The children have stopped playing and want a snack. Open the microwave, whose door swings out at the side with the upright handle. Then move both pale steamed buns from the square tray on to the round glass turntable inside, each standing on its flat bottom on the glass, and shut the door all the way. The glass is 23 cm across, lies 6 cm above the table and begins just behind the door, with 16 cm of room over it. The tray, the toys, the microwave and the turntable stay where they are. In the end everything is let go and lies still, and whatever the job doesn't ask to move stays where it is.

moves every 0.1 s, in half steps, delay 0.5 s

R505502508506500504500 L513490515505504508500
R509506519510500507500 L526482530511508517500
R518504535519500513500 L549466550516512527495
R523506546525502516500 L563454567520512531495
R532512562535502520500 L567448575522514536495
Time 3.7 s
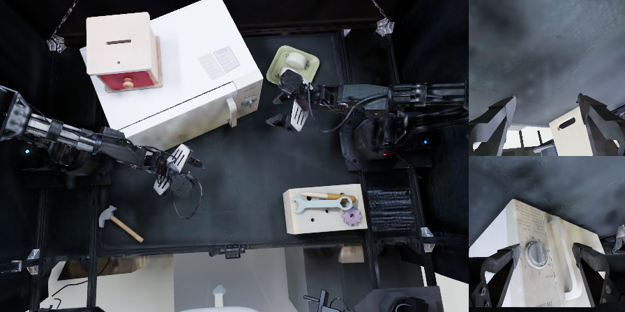C577 R527716335429569513465480408063 L474734289558581489555471578063

R537516573542500523500 L567446575522514536500
R543520579543502521495 L567444573524516536500
R543522577539502517495 L567446575524516536500
R541528573531502512495 L565444577524516536495
R543532569526504508500 L565442579524516536495
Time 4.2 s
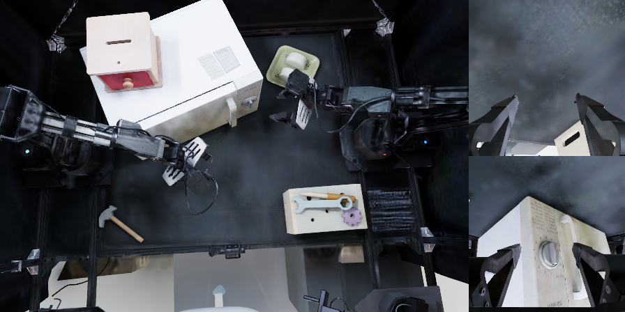C577 R532719343424561522466492406063 L482729298537593496571475566057

R542534563515504509500 L563440579524514536494
R540536561509504509500 L559440578524514534500
R538540559501504512500 L539450571520510525500
R536540555495504518500 L519460568519504517500
R533538548488504523494 L504468562516500507500
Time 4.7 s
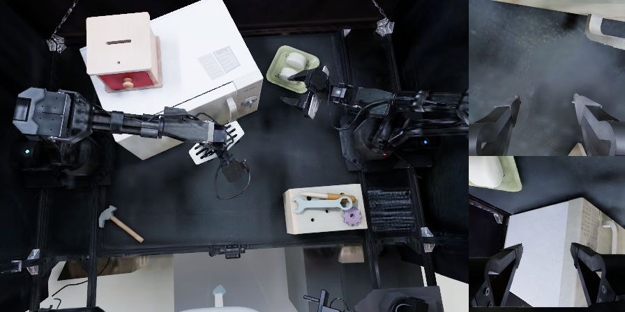C577 R541724361418543539463514408057 L496721312508599511586488550052

R529536544486504527494 L490474555512498503500
R520526535488502525500 L486478553510498501500
R514518527490502521500 L482484555510498501500
R507508513495500514500 L485482539506498498500
R502500506499500508500 L492474524504498496500
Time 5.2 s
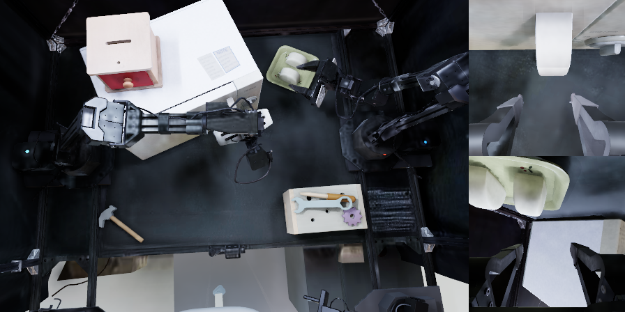C577 R550734374416535543458510410054 L504715325488596526591500541049

R500496502 L495468514502498494500
R498494498 L497466510500498494500
R498494498 L497464510501498492500
R498494500 L497466510501498492500
L497472510500498494500
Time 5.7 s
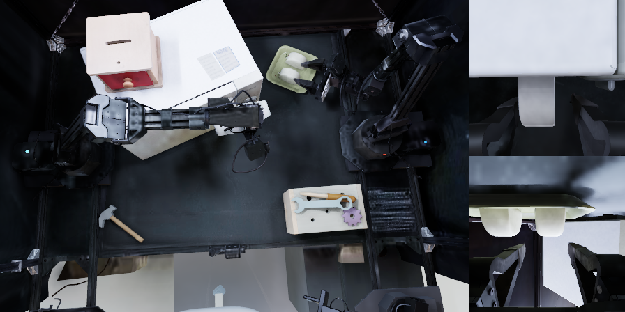C577 R554738380413526542456498410052 L502717332484594531591502540049

R500496500 L497484508
L500492504
L500494502
L500496500
L502496500
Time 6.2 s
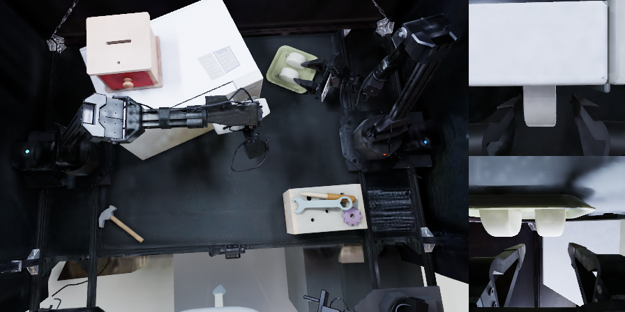C577 R553738380413526542456498410052 L501714333486594532591500541049

hold
hold
hold
R494514502 L502500500500500500460
R488526505 L502500500500500498460
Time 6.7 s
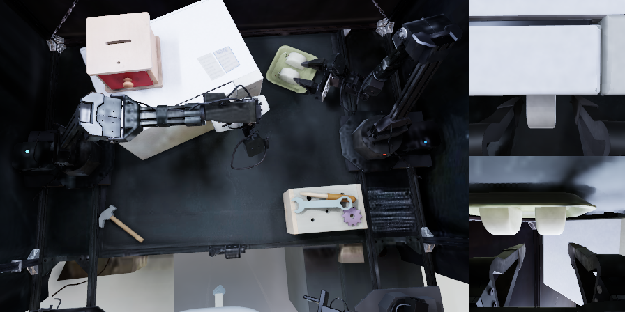C577 R553738380413525543456499410052 L501713333487594532591499541049

R483538507 L502500500500500498466
R481540509 L504502504500500498483
R483540509 L506502500500500498483
R483540509 L504500502500500498483
R488526505498502498469 L509500485500506498490
R494514502498502498469 L514502467500512498490
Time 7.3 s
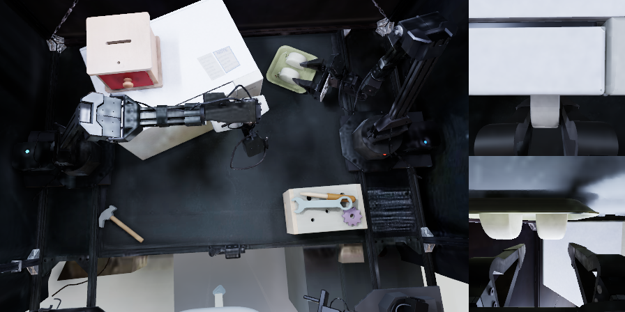C577 R552741381413525543456499410052 L501713333485594531591500541017

R498508500498500498482 L520502443500522498490
R500508502498500498491 L526502422500530498490
R502508500498500498491 L523502397500538498490
R502508500498500498491 L522502387500542498490
R502492500 L515500377500546498490
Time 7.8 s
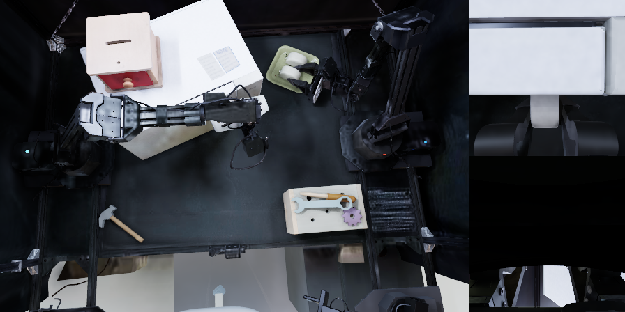C577 R549746382413525543455499411030 L501713333486594531591500541017

R500476500 L509502374500546498490
R498446502 L499502374500546498490
R496424500 L491502375500546498490
R489422491502508502490 L485502375500546498490
R481432485504514502490 L477502376500544500490
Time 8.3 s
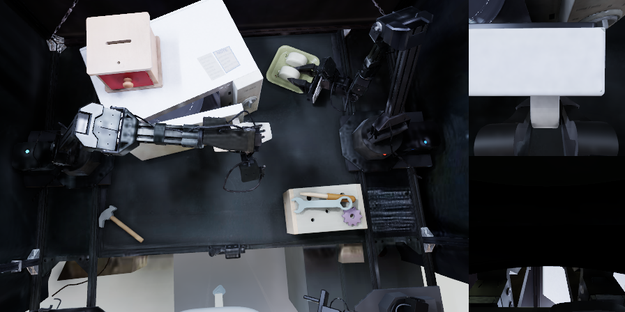C577 R549747382413526543456499410030 L504713313494594534599500517017

R472448474502516504490 L467502375500546500490
R472456472502520504490 L460502379500546498490
R474466470500520506490 L450504378500546500490
R474474468502520504490 L446502380498546500490
R482484469500520504490 L436504387500546500490
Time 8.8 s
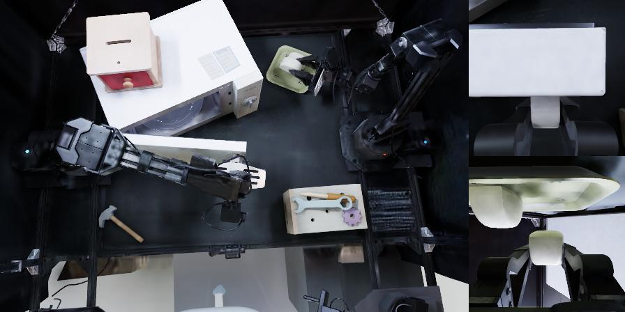C577 R547733383415525547452500413030 L502713289505594534599500486017

R484486469500520502490 L428502389500546500490
R490490475498518502490 L419504392500548500490
R494492477498516502490 L415504400500546500490
R499496490498512502490 L410502407500546500490
R500494498500506502490 L404504411500546502490
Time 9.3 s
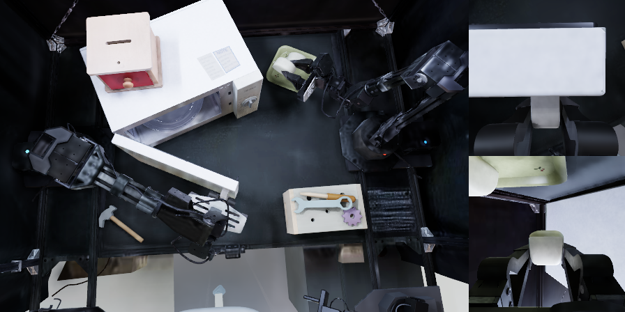C577 R540725376422522558440500420030 L492713266516594530590499456017

R500494504 L413504428500540502490
R498494502 L424504443500534502490
R496494502 L452504465502520500490
R496494502 L473504478502510500490
R498496500 L487504487
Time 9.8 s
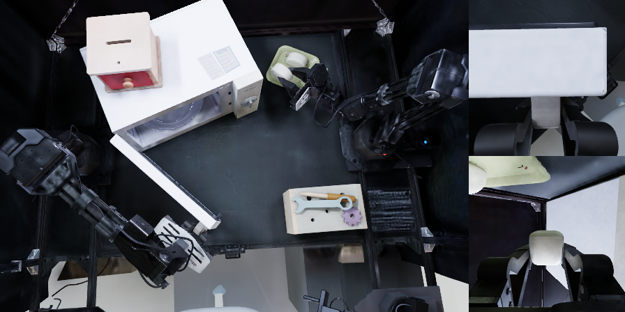C577 R539724371428522565433499426030 L475713246525594523571499429017

R498496502 L489504489
R498496502 L489504489
L489504489
L491502491
L491504491
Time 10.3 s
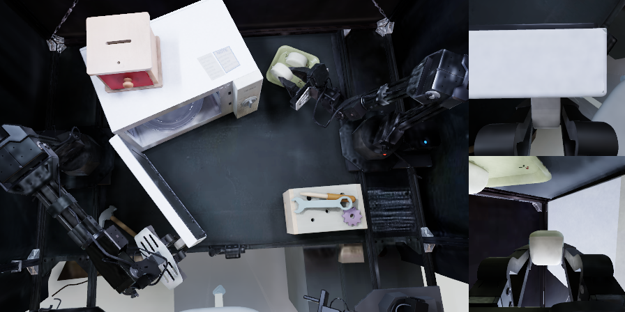C577 R539724372428522566432499426030 L467713241527594520561499421017

L493504491
L493504491
L492504493
L494502494
L492504493
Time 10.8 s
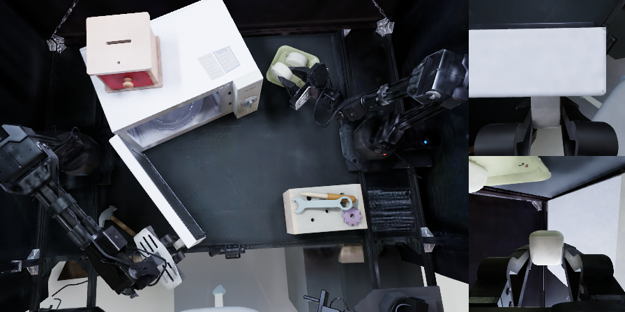C577 R539724372428521566433499426030 L466713240528594520561499420017

L494504494
R503498486500504500490 L494504494
R506496476500508500490 L494504494
R505496452498508498490 L494504494
R510498443496510496490 L494502494
R517500433494508496490 L494504494
R521500427492506495490 L494504494
R523498423492504493490 L496504494
R522500419491504491490 L496504494
R516496415491504491490 L494504494
R506490408489504491490 L496504494
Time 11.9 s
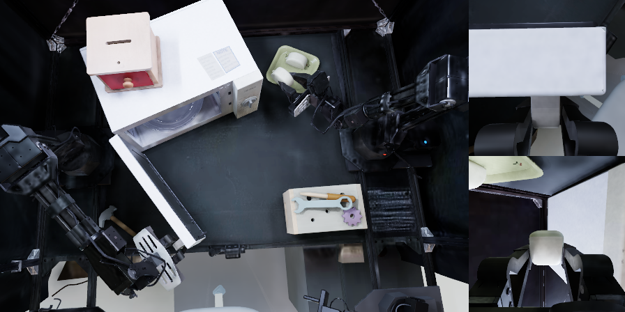C577 R539721363433522571428500431030 L466713240528594520560499420017

R489486405487504489490 L494504494
R475482402485504489490 L496504494
R443476404489504491490 L496504494
R416476406492504493490 L494504494
R388480414 L495502492
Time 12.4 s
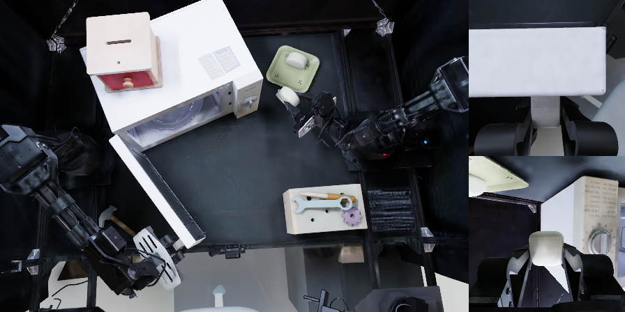C577 R543719345436529571426500433030 L466713240528594520560499420017

R371484421500502498490 L496504494
R356494434502504502490 L496504494
R349502447504504504490 L494504494
R346516461508504507490 L494504494
R344524467511502509490 L496504494
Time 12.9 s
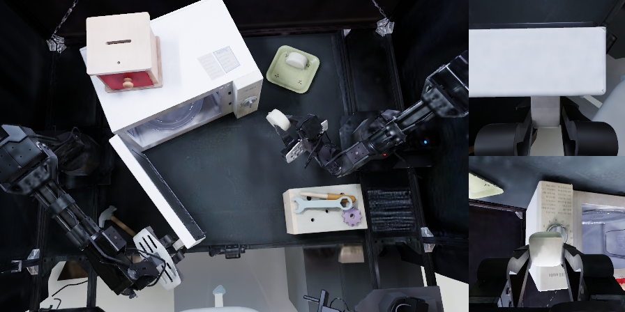C577 R529713325440538571423500436030 L466713240528594520560499420017

R347538477513500511490 L496504494
R347542485513500513490 L494504494
R357540504513502513490 L496502494
R364538519513504513490 L494504494
R387520540509510509490 L495504492
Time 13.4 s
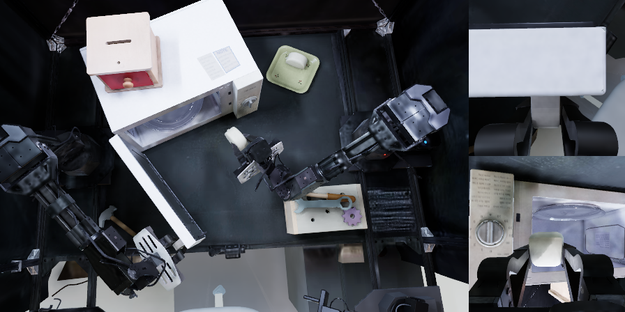C577 R497716314442534575421500439030 L466713240528594520560499420017

R406502560506516506490 L494504494
R419490570502518506490 L496504494
R426488577502518506490 L494504494
R435490574500516504490 L496504494
R437488570500514506490 L494504494
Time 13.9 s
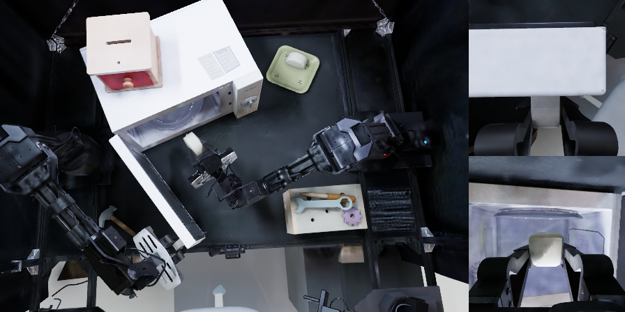C577 R467727316444523579419501442030 L466713240528594520560499420017

R450492557500508506490 L494504494
R462494549500502506490 L496502494
R472496534 L494504494
R476502524 L495504492
R481504513 L496504494
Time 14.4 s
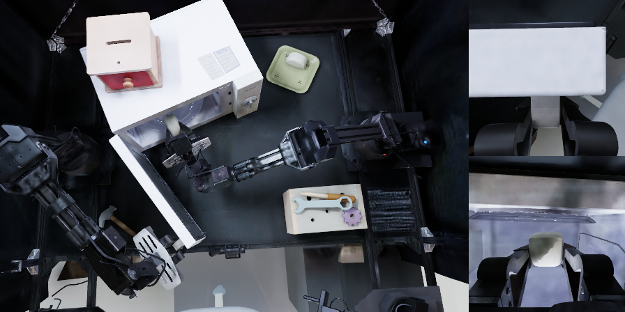C577 R452729332455521587411502454030 L466713240528594520560499420017

R486506503 L496504494
R488498497 L494504494
R490492497 L494502494
R492490497 L496504494
R492490497 L496504494
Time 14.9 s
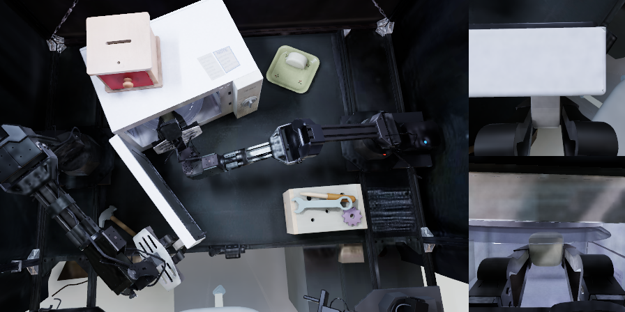C577 R448733341457521588410501456030 L466713240528594520560499420017

R492490495 L494504494
R492490497 L496504494
R494490498 L494504494
R496490498 L494504494
R498492498 L494504494
R498492496 L496502494
R498494496 L496502494
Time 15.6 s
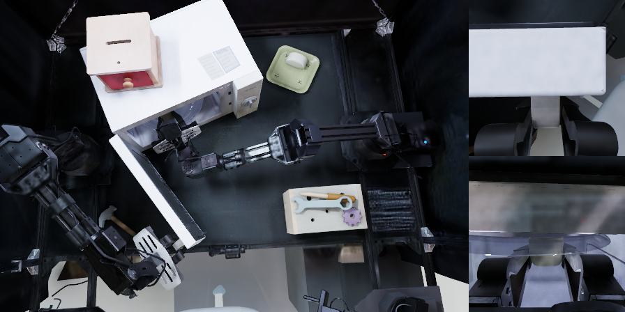C577 R447734341456520588411501455030 L466713240528594520560499420017

R498490496 L496504494
R500494496 L496504494
R500496500 L496504494
R500494498 L496502494
R500496500 L494504494
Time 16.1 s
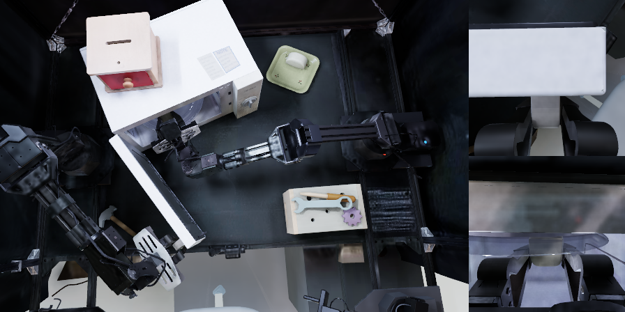C577 R446733341456520587411500455030 L466713240528594520560499420017

R500496500 L494502494
R500494500 L494504494
R500496500 L496504494
L496504496
R500496500 L496504494
R500496500 L496504494
R500496500 L496504494
L496504494
R500496502 L495504492
R500502500 L494504494
R500504500 L494504494
R500502500500502500523 L494504494
R500506498500500500523 L495502492
R500502500500500500516 L494504494
R500508500 L496504494
R500508500 L496502494
R500508500 L496502494
R500506500 L494504494
R511504481 L496504494
R521494461 L496504494
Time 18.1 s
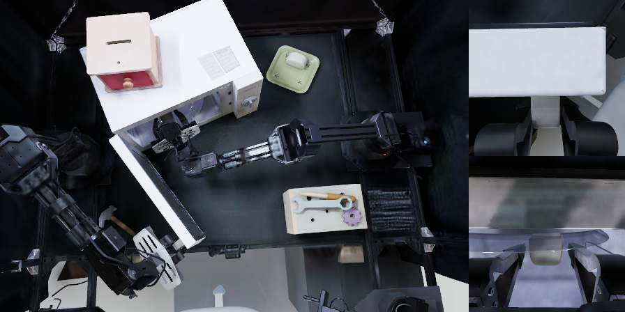C577 R446733341456520588411500455052 L466713240528594520560499420017

R530486442 L494504496
R533478430 L496504494
R550476417498490500500 L496504494
R564476410496482498500 L494504494
R585472402494476498500 L496504494
R599472403494476496500 L496504494
R621462432493480491500 L494502494
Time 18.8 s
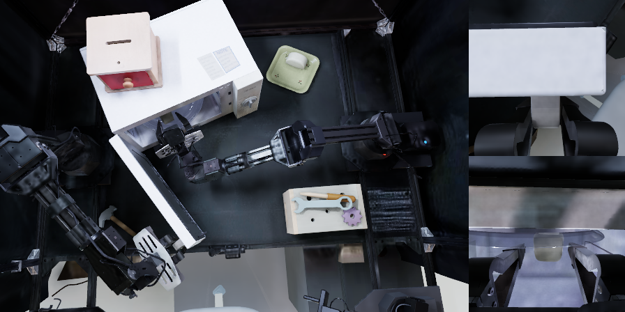C577 R450732334456520588411500455052 L466713240528594520560499420017

R635452459489484487500 L494504494
R646448498483486487500 L494504494
R649456521481486485500 L494502494
R654474535485486485500 L494504494
R655490543491484487500 L496504494
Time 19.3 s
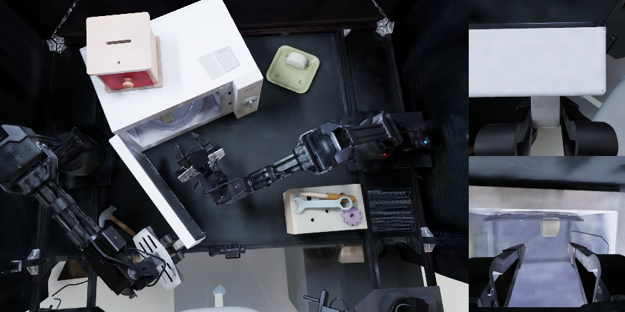C577 R469726315444524579419500442052 L466713240528594520560499420017

R653518551497480492500 L496504494
R646532560500480494500 L496504494
R637550578504482494500 L496504494
R628558591506486494500 L496502494
R613560610510494495500 L496504496
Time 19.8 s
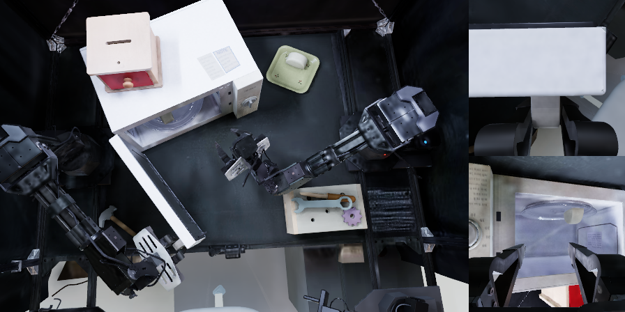C577 R501713318437538568426498433052 L466713240528594520560499420017

R604560624510502497500 L496502494
R586554638510512497500 L496502494
R576546646510520495500 L496504494
R560538639512522495500 L496502494
R549532628512520497500 L496504494
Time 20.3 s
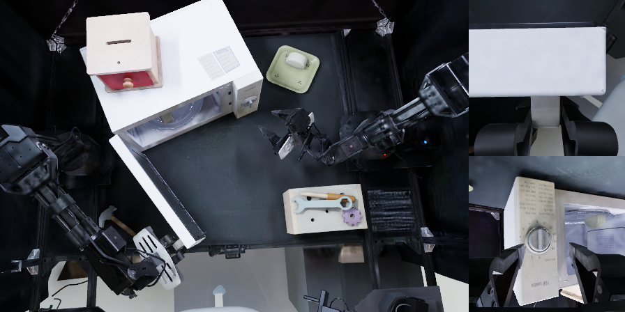C577 R529718335428536560435495424052 L466713240528594520560499420017

R538528609512512497500 L496504494
R533524599510508497500 L494504494
R528526584508502497500 L494504496
R527528576506498496500 L496504496
R525534566502492494500 L496502494
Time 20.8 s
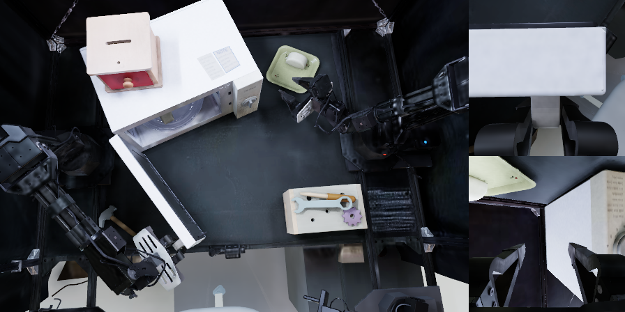C577 R543722366435527571425495434052 L466713240528594520560499420017

R524538560500488494500 L494504494
R525546548496484494500 L496504494
R527550540494482496500 L496504496
R528552530494478496500 L494504494
R530554524492476495500 L496504494
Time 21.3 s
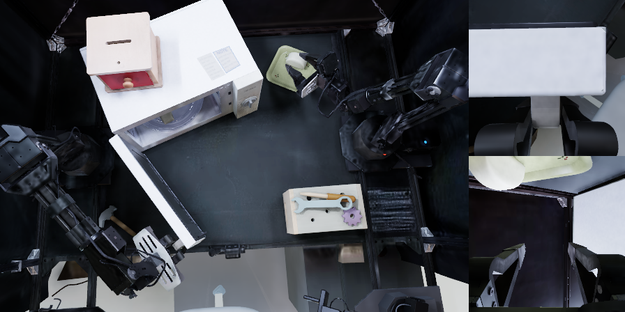C577 R548723385435519573425498434052 L466713240528594520560499420017

R531554516492472495500 L496504494
R533556508490470495500 L496504494
R536552501490468495500 L494504494
R535546492490466495500 L496504494
R523534492492478497500 L496502494
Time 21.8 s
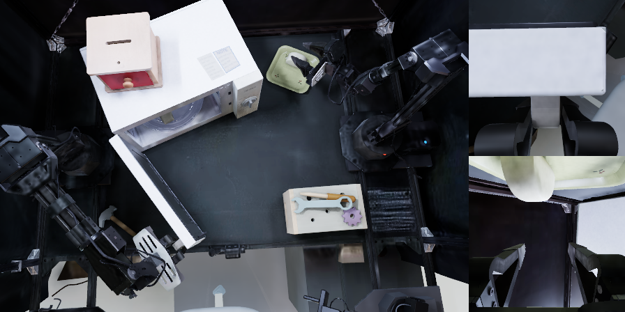C577 R554729394425520562436501423052 L466713240528594520560499420017

R511524493492490499500 L496504494
R501518492492498501500 L496504496
R500518496492500501500 L496504496
R502518498492502501500 L496502494
R502518498492504501500 L496504494
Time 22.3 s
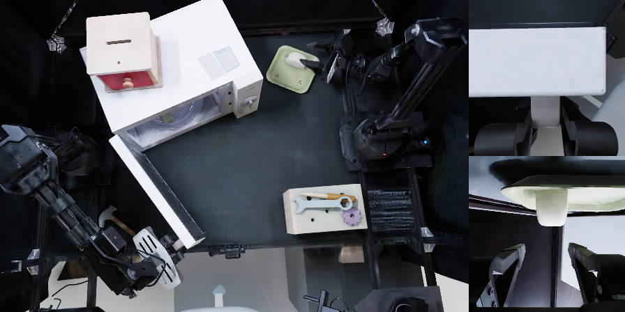C577 R560735396413525543456502410052 L466713240528594520560499420017

R502512498494502502500 L496502494
R502508498 L496504494
R500504498 L496504494
L496502494
L496504494
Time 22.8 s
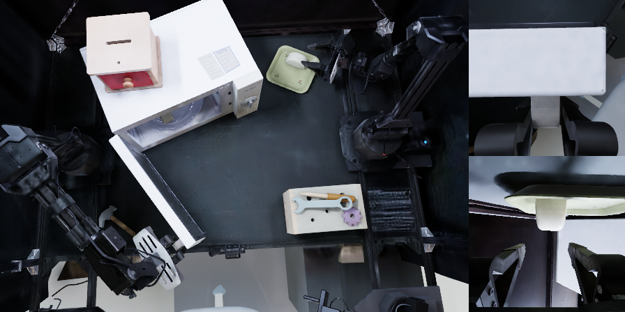C577 R560737395412526540458501409052 L466713240528594520560499420017

L496504494
R496514502 L496502496
R490528505 L496504494
R483534509 L496504496
R477532508 L496504496
R477532508 L494502494
R479532509 L496504496
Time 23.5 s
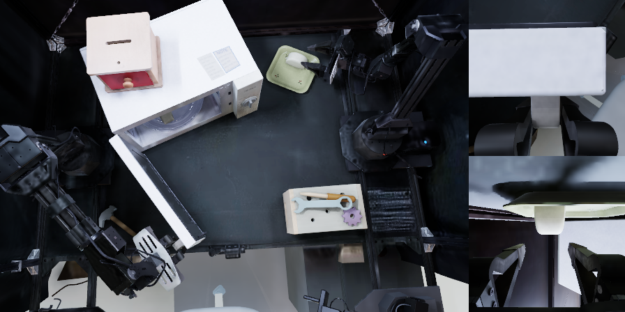C577 R560739395412526540458498409052 L466713240528594520560499420017

R486520505502500500468 L494504494
R492508501502500500468 L496504496
R496506500502500498481 L496502494
R498506500502500498491 L496502496
R500506500502498498491 L496504496
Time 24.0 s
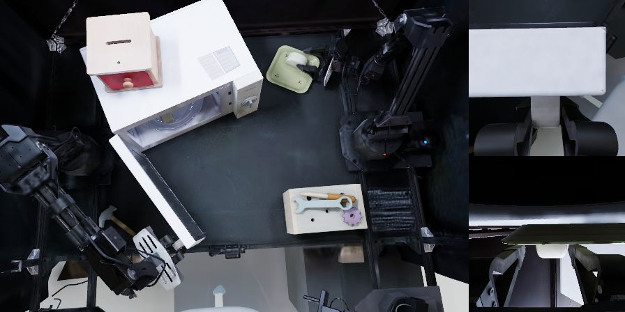C577 R557747397413526541457498410052 L466713240528594520560499420017

R498506500502498496491 L496504496
R498490498 L496502494
R500472498 L496502494
R496444500 L496504496
R494422500 L496504494
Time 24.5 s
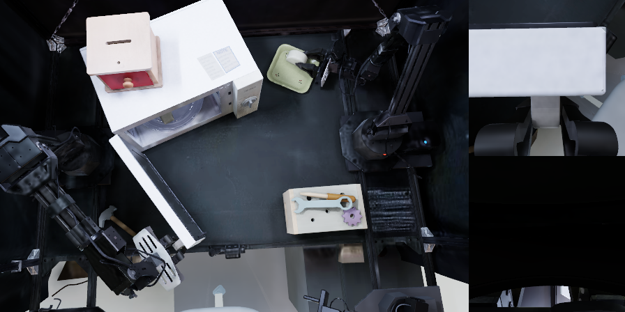C577 R556747397412524541457497410030 L466713240528594520560499420017

R481424489502506500490 L496504496
R471432480504516500490 L496504496
R464448469504518500490 L496504494
R466458468502520502490 L496502494
R483476479502514502490 L496504496
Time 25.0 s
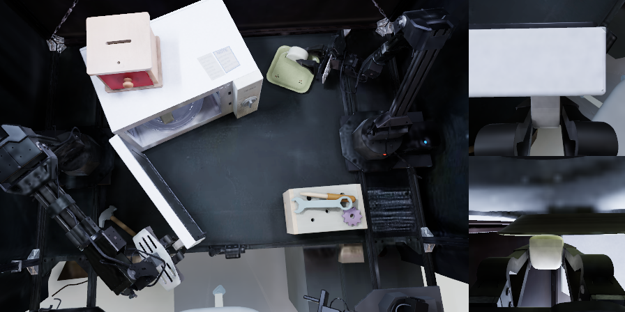C577 R556739398413525542457498410030 L466713240528594520560499420017

R493488489502506500490 L494502494
R502496498 L496502496
R500496498 L496502496
R498496496 L496504496
R498496498 L496504496
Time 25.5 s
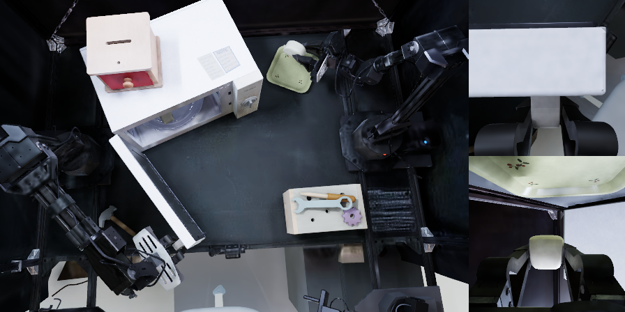C577 R550729393418524552446498416030 L466713240528594520560499420017

R498498496 L496504496
L496504496
L496504496
L496504494
L496504496
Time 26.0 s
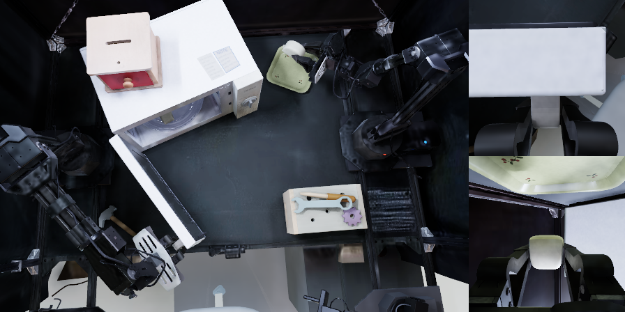C577 R550728393419524553445498417030 L466713240528594520560499420017

L496504496
R492496493500508502490 L496502494
R485492489502516502490 L496504496
R476488476502518504490 L496504496
R476486468502520504490 L496502494
R479484462502520504490 L496502494
R479486452500518504490 L496504496
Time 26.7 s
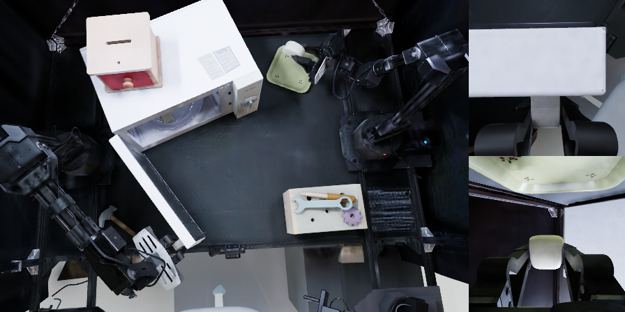C577 R550728393420524555443499418030 L466713240528594520560499420017

R482486449500516502490 L496504496
R484490443498514502490 L496502494
R488492437498510500490 L496502494
R491496433496508500490 L496504494
R495496427496506500490 L496504496
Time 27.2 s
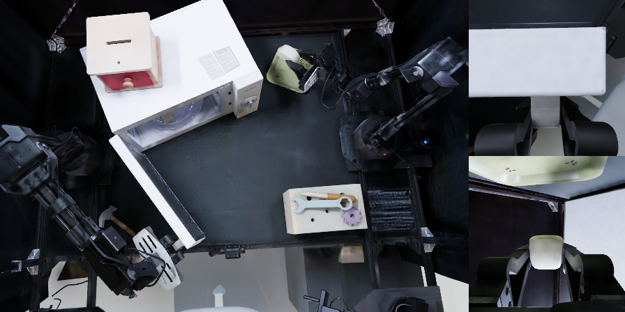C577 R544725385427520565433500425030 L466713240528594520560499420017

R497498424494506498490 L496504496
R504496420494504498490 L496504496
R508498418494504498490 L496504496
R514498417494502496490 L496504496
R516496415492500493490 L496504496
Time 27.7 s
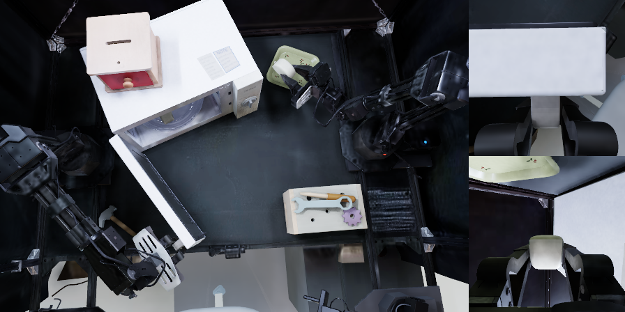C577 R541722370431521570429500430030 L466713240528594521560499420017

R508490412489502491490 L496504496
R498484408487504491490 L496504496
R477478406487508491490 L496504496
R458472407487510491490 L496504494
R422468414490510493490 L496502494
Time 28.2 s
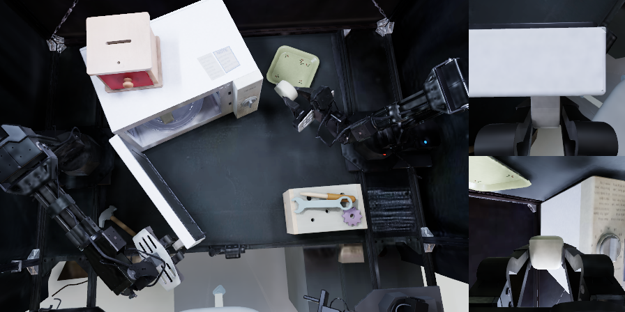C577 R543722350433526569428501430030 L466713240528594521560499420017

R394466416492510497490 L496504494
R367470430496510500490 L496504496
R351476445500510502490 L496504496
R342490467504512506490 L496504496
R337504477507510509490 L496502494
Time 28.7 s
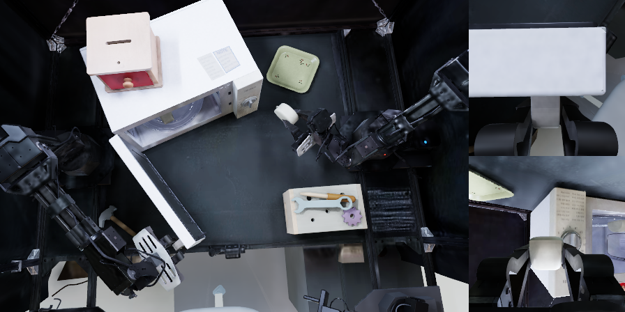C577 R538717330439538569425501433030 L466713240528594521560499420017

R338524491513508513490 L496504496
R340536499519504517490 L496504496
R354546518521504520490 L496500494
R367546533519504519490 L496504496
R394524557513510515490 L496504496
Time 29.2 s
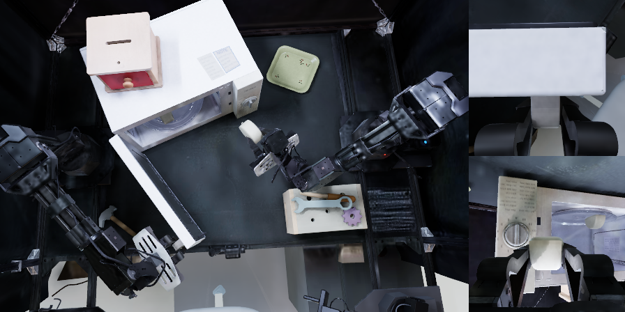C577 R508715318444538574421501439030 L466713240528594521560499420017

R413504572507516511490 L496504494
R424490585503520508490 L496504496
R430486587502518506490 L496504496
R438486580502516506490 L496504496
R445490574502512506490 L496504496
